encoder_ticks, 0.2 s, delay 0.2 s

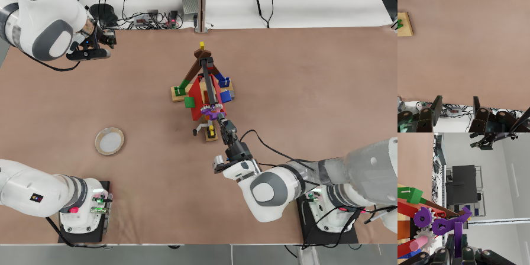R joints 86 -2 4 -152 -109 100 65, 239 -53 300, 93 36 -1, 1 -1 100, 11. L joints -21 -20 -1 -138 19 140 139, 514 380 360, 43 6 -90, -16 99 -1, 44. Camera -53 19 934, 35 1 -94, 0 -100 -1
3025,2024,2090,316,807,3190,2783,11,1811,1818,2041,483,2260,3637,3633,44

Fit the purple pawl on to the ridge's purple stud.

3010,2033,2075,282,734,3180,2820,0,1811,1818,2041,483,2260,3637,3633,45
